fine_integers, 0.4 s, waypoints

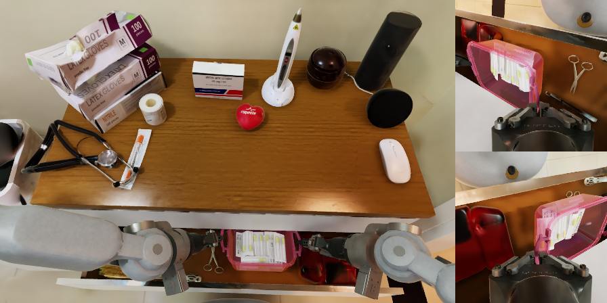R 294 -169 -210, 26 45 -85, 18 84 50, 8. L 302 53 -194, 29 -47 -83, -15 84 -53, 6. Camera 113 38 627, 49 0 -87, 1 -100 1
29408,-16892,-20951,3582,28126,7379,757,30221,5255,-19447,-3289,27801,-7686,613

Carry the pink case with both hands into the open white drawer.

28780,-16610,-23921,2186,26488,5693,0,29452,5303,-22512,-1915,26040,-6367,0
